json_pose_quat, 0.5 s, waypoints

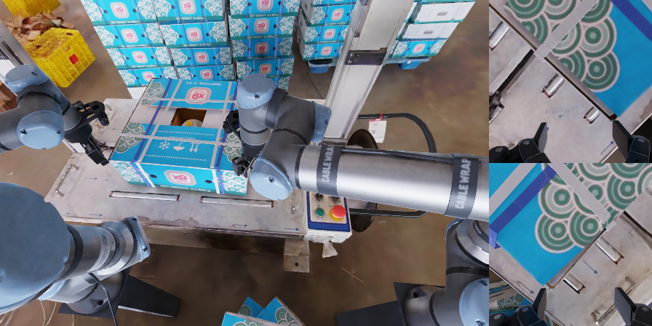R 340 27 165, 6 0 -100, 68 -73 4, 81. L 355 534 163, 6 -1 -100, -73 -68 -4, 78. Camera -78 1 789, 57 8 -82, 9 -100 -3
{"right": {"position": [0.340, 0.027, 0.165], "rotation": [0.011, 0.930, 0.365, 0.026], "gripper": 0.081}, "left": {"position": [0.355, 0.534, 0.163], "rotation": [0.009, -0.917, 0.398, -0.027], "gripper": 0.078}}

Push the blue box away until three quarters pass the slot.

{"right": {"position": [0.335, 0.036, 0.148]}, "left": {"position": [0.351, 0.522, 0.146]}}
